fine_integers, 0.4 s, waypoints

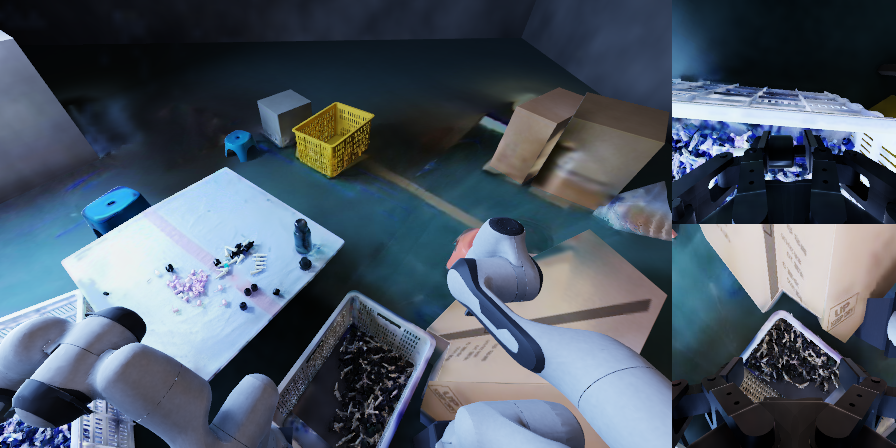R 326 -299 311, 0 -3 -100, -100 -5 0, 85. L 172 976 63, 1 0 -100, -83 -55 -1, 29. Camera -89 80 1114, 67 -1 -74, -2 -100 -1
32635,-29880,31106,22580,-21536,276,8498,17249,97560,6258,-27658,14829,-144,2899

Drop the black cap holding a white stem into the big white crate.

32633,-29881,31105,22580,-21536,275,8500,12854,102003,7139,-26841,16339,12,29
